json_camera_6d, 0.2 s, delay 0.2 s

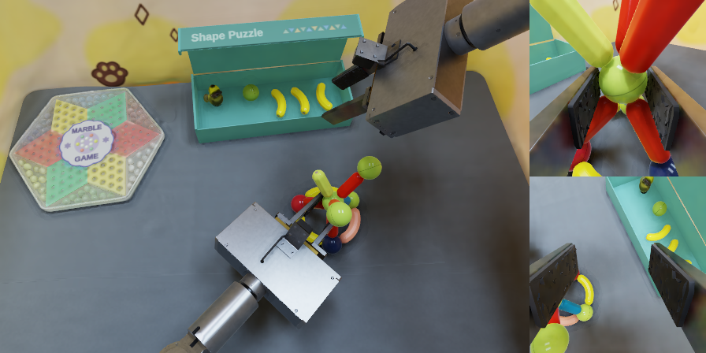R 104 -109 521, -52 18 84, 29 -89 36, 52. L 103 47 594, 66 -58 47, 74 62 -28, 33. Camera 647, -1 -41 -91
{"right": {"position": [0.104, -0.109, 0.521], "rotation": [-0.807, -0.428, -0.406, 0.287, -0.886, 0.365], "gripper": 0.052}, "left": {"position": [0.103, 0.047, 0.594], "rotation": [0.130, -0.529, -0.838, 0.736, 0.618, -0.276], "gripper": 0.033}}

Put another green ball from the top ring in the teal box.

{"right": {"position": [0.147, -0.087, 0.466], "rotation": [-0.867, -0.219, -0.448, 0.016, -0.910, 0.414], "gripper": 0.052}, "left": {"position": [0.098, 0.046, 0.596], "rotation": [0.130, -0.529, -0.839, 0.740, 0.615, -0.273], "gripper": 0.026}}
